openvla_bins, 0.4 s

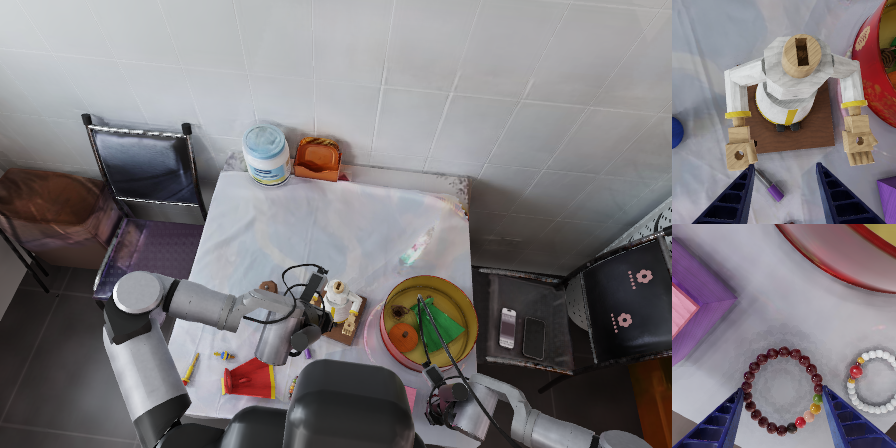R 278 492 1132, -11 36 93, 87 -42 26, 59. L -44 229 1087, 25 5 97, 91 34 -25, 46. Camera 1264, 2 -49 -87

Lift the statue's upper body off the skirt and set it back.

128 128 128 128 128 128 129 135 107 124 145 157 158 117
